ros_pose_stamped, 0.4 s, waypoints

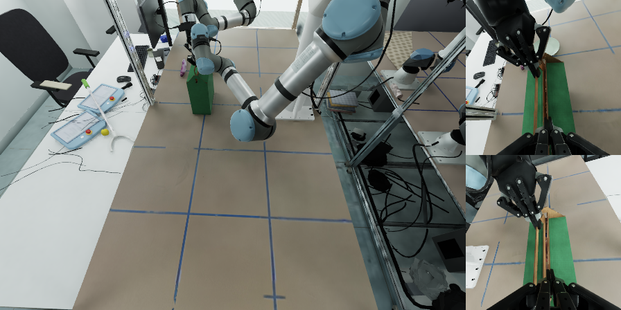R 633 -75 309, -18 50 -85, 97 -2 -22, 3. L 609 39 314, 18 -51 -84, -97 3 -22, 4. Camera 388 1115 996, 1 -56 -83, -100 -3 1
right_pose: {position: {x: 0.6334, y: -0.0748, z: 0.3093}, orientation: {x: -0.707, y: -0.651, z: -0.107, w: 0.256}}
right_gripper: {position: 0.0035}
left_pose: {position: {x: 0.6089, y: 0.0386, z: 0.3138}, orientation: {x: 0.648, y: -0.709, z: 0.257, w: 0.110}}
left_gripper: {position: 0.0037}

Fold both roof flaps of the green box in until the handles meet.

right_pose: {position: {x: 0.6328, y: -0.0744, z: 0.3088}, orientation: {x: -0.706, y: -0.651, z: -0.105, w: 0.257}}
right_gripper: {position: 0.0000}
left_pose: {position: {x: 0.6069, y: 0.0389, z: 0.3092}, orientation: {x: 0.648, y: -0.708, z: 0.256, w: 0.110}}
left_gripper: {position: 0.0000}
